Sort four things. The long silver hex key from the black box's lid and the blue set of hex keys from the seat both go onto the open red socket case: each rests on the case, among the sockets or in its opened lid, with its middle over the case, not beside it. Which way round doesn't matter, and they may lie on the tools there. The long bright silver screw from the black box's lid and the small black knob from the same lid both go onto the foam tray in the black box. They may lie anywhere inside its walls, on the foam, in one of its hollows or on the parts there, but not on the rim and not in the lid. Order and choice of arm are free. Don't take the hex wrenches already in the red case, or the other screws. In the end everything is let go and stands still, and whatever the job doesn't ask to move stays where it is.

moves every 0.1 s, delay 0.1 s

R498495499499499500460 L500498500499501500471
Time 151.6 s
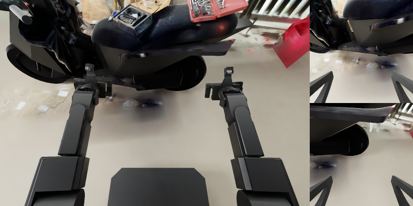C561 R575631351511554584599486496100e579609234 L435628352488551585599516504099e431608234

R498492498498498500460 L498494501499501500471
R493478498497496500460 L496489502498502500483
R489469497496495500461 L494485503498503501500
R483454498496492499477 L490477505498504501500
R477445498494490499492 L491472508497505501500
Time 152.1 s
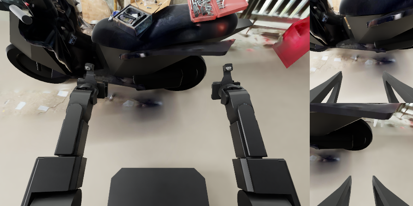C561 R569626347504565576599487505025e580608236 L435628350494558581599515497068e428607235

R467433500495488499500 L489463511497505502500
R460430499495486499500 L489460511496506501500
R451437495494485499500 L487458510496507501500
R446444494493486500500 L485459510496507502500
R437452493492486501500 L484460510496507502500
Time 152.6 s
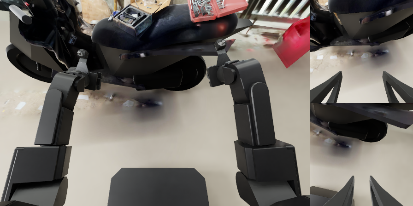C561 R550601342491580560595489529026e585599254 L433616352504569573597513481068e419602242

R433456493491485501500 L486461509496507501500
R451466490491483491500e583380611 L486463509496506502500
R453471488490485490500e536386599 L486465509496505502500
R444477486490485493500e493415576 L489469508497505501500
R446481488493485495500 L490473507497504501500
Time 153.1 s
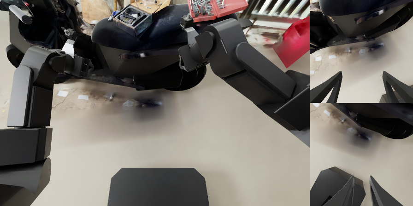C561 R522587337478589541587499549026e599570288 L430603354513575565594511468068e410595250

R456489490492490499500 L489480505496503501500
R464493494492493498500e473472526 L490481506497503501500e479479513
R475490501495495498500e480471521 L491483506498502501500e478478511
R480488504498496498500 L490486504497502504500
R487494503 L495489503
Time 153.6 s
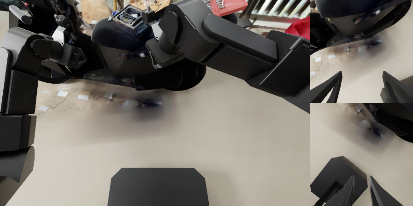C561 R501580332473593526577504564026e587552304 L426595355516580558592509462068e402587255

R489498500498499500500 L498490504500501500500
R496498502e498482507 L497493502e487487502
R501498504e502481506 L495493503e487487502
R505495507502501497500 L492494502500500503500
R505499505 L498493503
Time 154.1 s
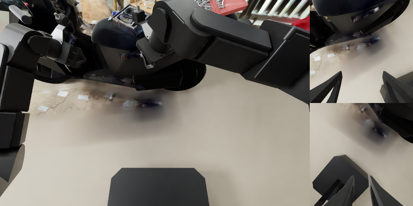C561 R496580331473594522575506566026e583548307 L426595355517581556591509460068e399584256

R505498505 L498492504
R505498506 L499495503
R504498505 L499498501
R503498503
R501498501
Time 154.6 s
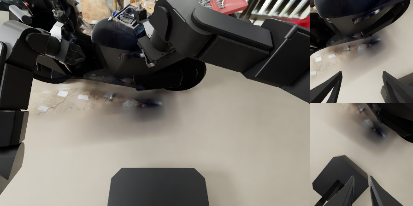C561 R497580332474594523576505565026e584548307 L426593356517580557591509460068e399583257

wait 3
B505499501
B510499501
B514498501
B518498502
B520497502
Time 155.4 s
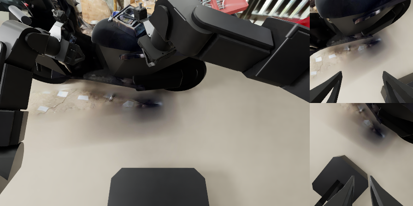C561 R498580333474594523576505565026e584547308 L426593357517580557591509460068e399583258

B520497502
B520496501
B520496501
B520496502
B520496502
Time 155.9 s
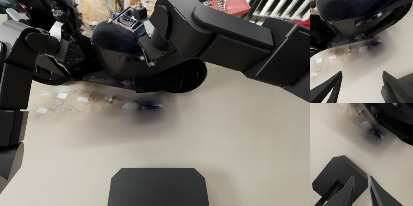C560 R500578334474594523576505565026e586546309 L428591358517580557591509460068e401581259

B520497502
B520497501
B520497501
B520496502
B520496502
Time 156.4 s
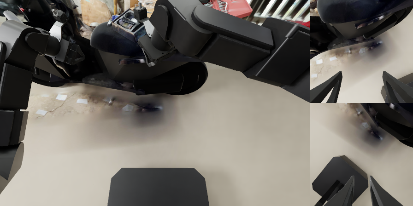C560 R498580334474594523577505563026e584548308 L426593359518580557591509459068e398583261

B520496502
B520496501
B520496501
B520496501
B520497501
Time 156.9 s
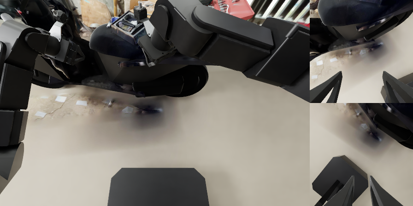C560 R498574336474594523577505564026e584542311 L427587361517580557591509459068e399578263

B520497502
B520497502
B520496502
B520496502
B521496501
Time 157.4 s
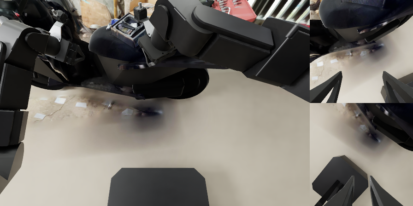C560 R498580333474594523576505564026e584547308 L426593357517580557591509460068e399583259

B521496501
B521496501
B520497502
B520497502
B520497502
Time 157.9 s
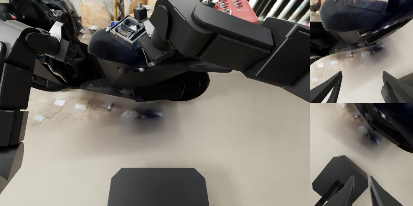C560 R500578331474594523576505565026e586545307 L427591354516580557592509461068e401581256

B520496501
B520496501
B520496501
B520496502
B520496502
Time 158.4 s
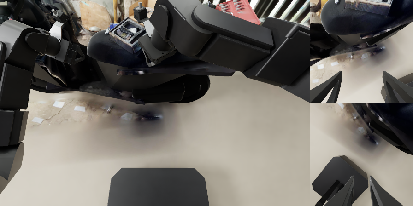C560 R499575335474594523576505564026e585543310 L427588360517580557591509460068e399579261

B520497502
B520497502
B520497501
B520496501
B520496501
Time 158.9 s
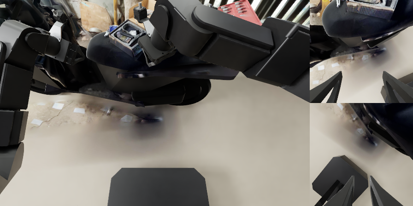C560 R496578333474594523577505564026e582546307 L424591357517580557591509459068e396581259

B520496502
B520496502
B520496502
B520496502
B520496501
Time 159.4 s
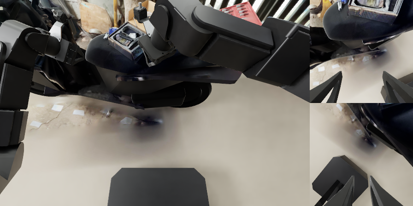C560 R503575334474594523576505565026e589543310 L431588358517580557591509460068e404578260

B520497501
B520497501
B520497502
B520496502
B520496502
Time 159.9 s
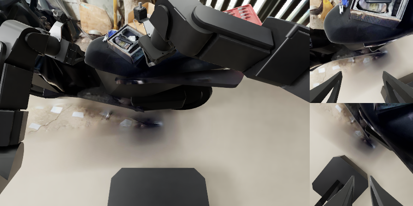C560 R501574330474594523576505565026e587542306 L428587354517580557591509461068e402578255

B520496502
B520496501
B520496501
B520497501
B520497502
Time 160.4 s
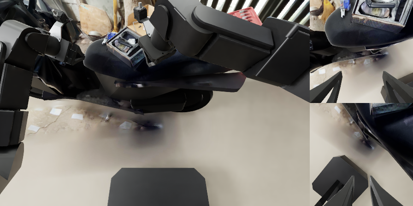C560 R498577332474594523576505565026e584544307 L426590356517580557591509460068e399580257

B520497502
B520496502
B520496502
B520496501
B520496501
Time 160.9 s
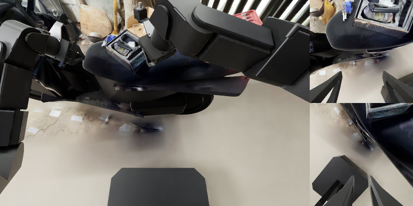C560 R498581330474594523576505564026e584549305 L427594354517580557591509460068e399584256

B520496501
B520496502
B520497502
B520497502
B520497502
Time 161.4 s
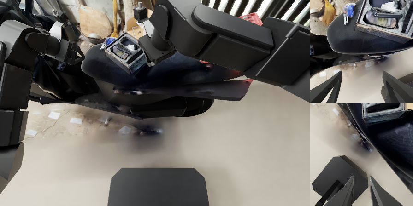C560 R499576335474594523576505565026e585543311 L427589359517580557591509461068e401579260

B520496501
B520496501
B520496502
B520496501
B520496501
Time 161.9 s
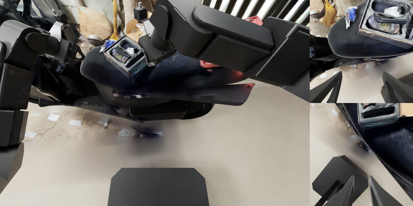C560 R499577331474594523577505564026e585545306 L427590356517580557591509459068e399581258

B520496502
B520497502
B520497502
B520497502
B520496501
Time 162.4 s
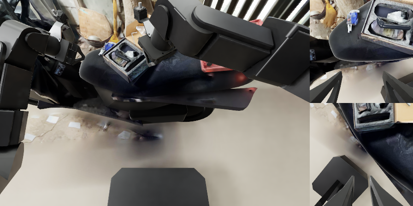C560 R496573332474594523577505564026e582540307 L424586357517580557591509460068e396576258

B520496501
B520496501
B521496502
B521496502
B521496502
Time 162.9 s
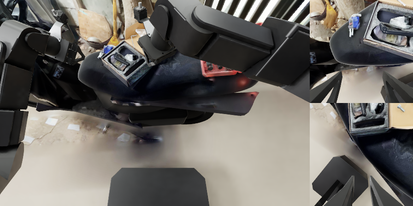C560 R499576333474594523576505565026e585544308 L427589357517580557591509460068e400579258

B520496502
B520497501
B520497501
B520497501
B520496502
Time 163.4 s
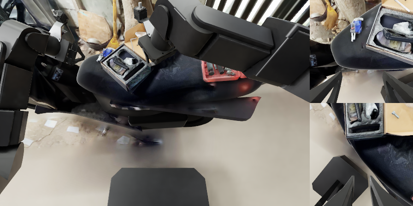C560 R496579332474594523577505564026e582547306 L424592356517580557591509459068e396582258

B520496502
B520496502
B520496501
B520496501
B520496501
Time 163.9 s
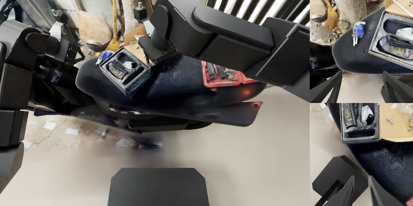C560 R499578332474594523576505564026e585545307 L427591356517580557591509460068e400581257

B520497502
B520497502
B520497502
B520496502
B520496501
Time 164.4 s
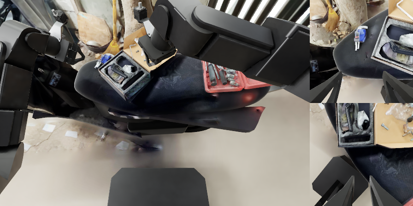C560 R498581335474594523576505564026e584549310 L426594360517580557591509460068e398584261

B520496501
B520496501
B520496502
B520497502
B520497502
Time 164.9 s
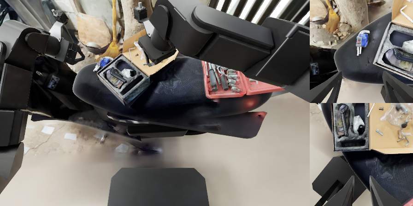C560 R498579332474594523576505565026e584547307 L426592355517580557591509460068e399582257

B520497501
B520496501
B520496501
B520496502
B520496502
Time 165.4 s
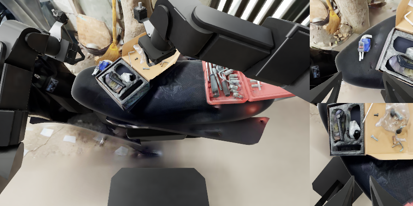C560 R498578332474594523577505564026e584546306 L426591356517580557591509460068e398581258

B520496502
B520496502
B520496501
B520497501
B520497502
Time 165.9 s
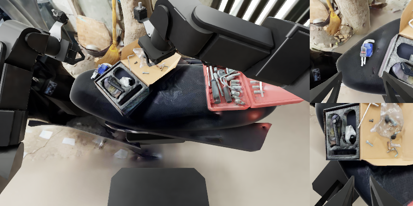C560 R500577328474594523576505564026e586544303 L428590352517580557591509460068e401580254

B520497502
B520496502
B520496501
B520496501
B520496501
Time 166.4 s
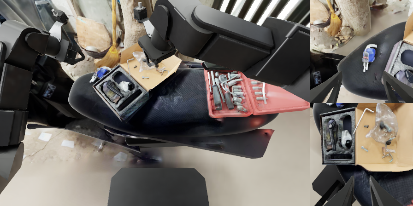C560 R498583331474594523576505564026e584551306 L426596355517580557591509460068e398586257

B520496502
B520497502
B520497502
B520497502
B515497501
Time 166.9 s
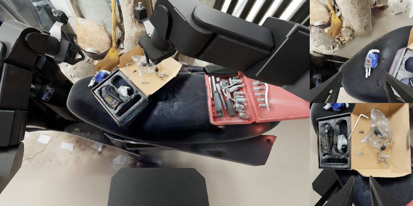C559 R501576332474594523577505564026e587544305 L429589357518580557591509459068e401579258

B510497500
B505498500
hold
hold
hold
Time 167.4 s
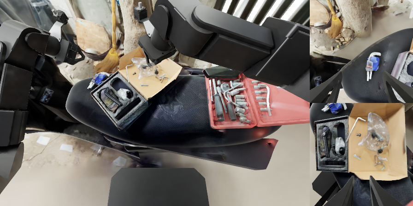C560 R500577331474594523577505564026e586544306 L428590356517580557591509460068e400580257

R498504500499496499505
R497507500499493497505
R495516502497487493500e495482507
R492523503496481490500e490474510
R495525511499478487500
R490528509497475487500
